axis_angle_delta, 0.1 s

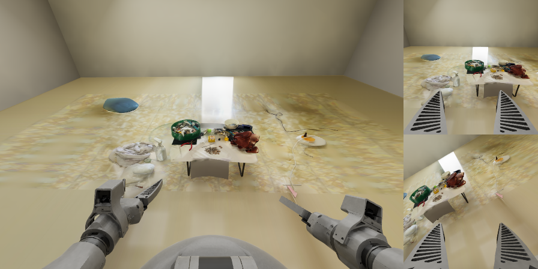R 339 -281 236, 77 -2 -64, -33 -87 -37, 119. L 408 242 289, 93 -2 -36, -2 -100 0, 119. Base. Camera 38 26 736, 83 2 -56, 1 -100 -2

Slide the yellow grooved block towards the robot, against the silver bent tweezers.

left position: 0.0 0.0 0.0
base: 0.9 -0.1 0.8
